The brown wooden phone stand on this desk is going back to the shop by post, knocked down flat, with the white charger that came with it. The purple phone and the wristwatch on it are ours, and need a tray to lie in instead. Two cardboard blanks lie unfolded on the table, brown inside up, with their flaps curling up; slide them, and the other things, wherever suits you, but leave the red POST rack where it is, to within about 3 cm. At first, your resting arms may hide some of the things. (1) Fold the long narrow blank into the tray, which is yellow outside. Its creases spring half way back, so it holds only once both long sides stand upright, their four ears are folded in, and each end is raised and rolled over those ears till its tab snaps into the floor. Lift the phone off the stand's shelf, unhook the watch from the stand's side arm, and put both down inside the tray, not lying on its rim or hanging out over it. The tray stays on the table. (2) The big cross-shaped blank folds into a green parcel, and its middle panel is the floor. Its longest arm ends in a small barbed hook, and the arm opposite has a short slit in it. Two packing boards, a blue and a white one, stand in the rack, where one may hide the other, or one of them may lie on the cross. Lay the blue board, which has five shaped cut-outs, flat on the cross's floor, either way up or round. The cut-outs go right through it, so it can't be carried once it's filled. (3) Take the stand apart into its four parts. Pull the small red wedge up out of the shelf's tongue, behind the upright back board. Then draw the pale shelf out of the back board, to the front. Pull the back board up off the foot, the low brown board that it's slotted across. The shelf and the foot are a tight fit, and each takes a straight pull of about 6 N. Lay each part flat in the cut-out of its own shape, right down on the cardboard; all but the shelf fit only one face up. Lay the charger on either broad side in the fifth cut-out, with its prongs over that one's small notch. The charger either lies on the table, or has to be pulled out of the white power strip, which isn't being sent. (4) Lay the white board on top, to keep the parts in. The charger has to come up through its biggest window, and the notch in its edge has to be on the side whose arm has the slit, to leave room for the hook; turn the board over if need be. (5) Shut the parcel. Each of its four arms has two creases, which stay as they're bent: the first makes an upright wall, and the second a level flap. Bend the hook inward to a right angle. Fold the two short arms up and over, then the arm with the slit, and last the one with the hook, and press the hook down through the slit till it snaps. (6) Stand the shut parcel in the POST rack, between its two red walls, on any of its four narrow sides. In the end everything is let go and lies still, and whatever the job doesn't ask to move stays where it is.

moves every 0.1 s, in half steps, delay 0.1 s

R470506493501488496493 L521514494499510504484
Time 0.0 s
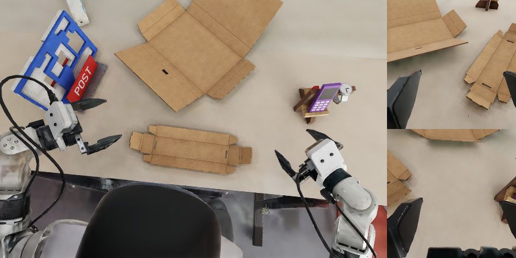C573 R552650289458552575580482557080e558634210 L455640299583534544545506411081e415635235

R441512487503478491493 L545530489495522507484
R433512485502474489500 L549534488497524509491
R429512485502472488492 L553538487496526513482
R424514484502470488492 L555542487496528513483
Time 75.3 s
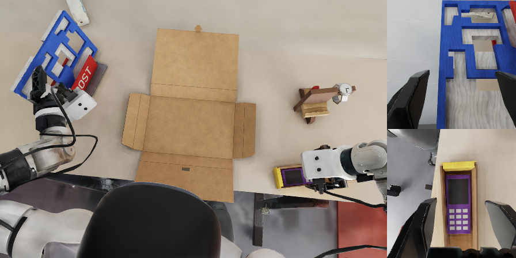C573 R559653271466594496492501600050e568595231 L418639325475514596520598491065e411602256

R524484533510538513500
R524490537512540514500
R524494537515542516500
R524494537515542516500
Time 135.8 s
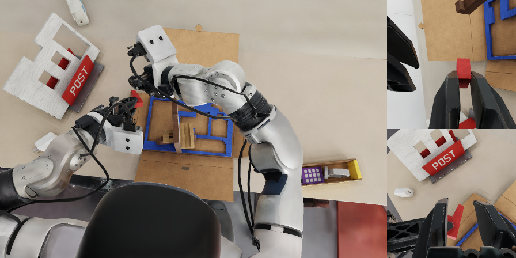C573 R468628317433564536569537563026e531608274 L467638308549551571483585450011e409608249

L490504514529498517490
L496502511529498517490
Re484522501 L496498511530498519490e507574493
Re482524501 L494496511532498521490e507550495
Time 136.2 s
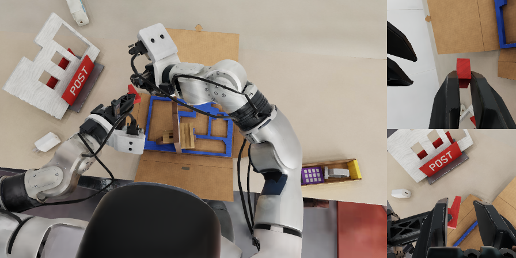C573 R468628317433564537569536563026e530608274 L466639311544543579476590464011e409614250

L490496512532498523490
R509500505 L490502512530498521490
R499504496 L492500511530498519490
R495502497 L494500513530498519490
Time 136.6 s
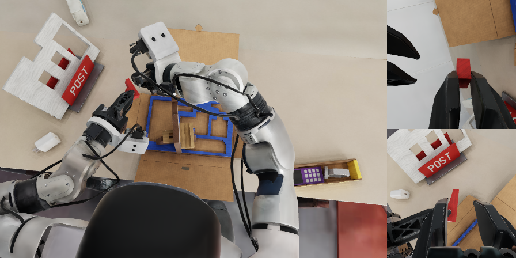C573 R468628318434564538570535563026e529610274 L465638313538533586466592480011e410620249

R497502496e486516500 L494498513532498519490
Re486516500 L494500511532498519490
L494500511530500519490e508530489
R507498505 L497498507520500513490
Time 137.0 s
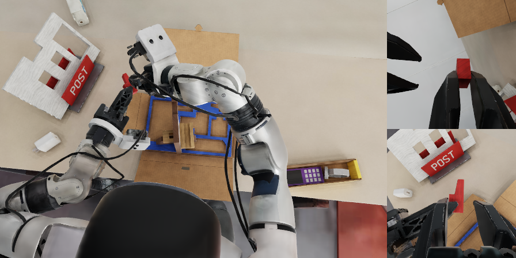C573 R468628317433564537569536563026e527612274 L463638316534522591456590495011e411624249

R500502500 L500498502511502508490
L502496498507502503490
L503500495
L503500495
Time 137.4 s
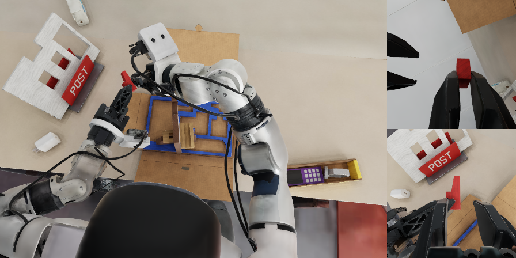C573 R468628318433564538570535563026e527612274 L463638317534518593453588500011e412626248

hold
hold
hold
hold
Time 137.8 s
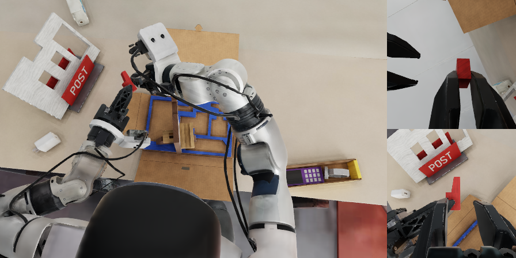C573 R468628318433564538569535563026e527612274 L463637316534517593453588502011e412626248

hold
R484514503
R473524507498498500500
R469530511
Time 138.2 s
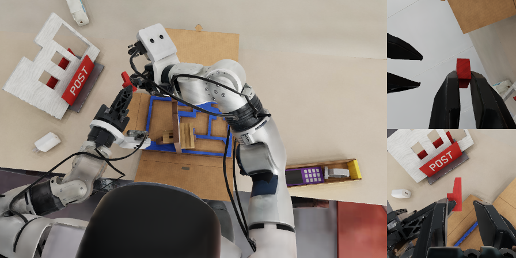C573 R467629317433564536569536563026e526613274 L463638316534517593452588501011e412627248

R478526514
R486512510
R487508508
R489506508
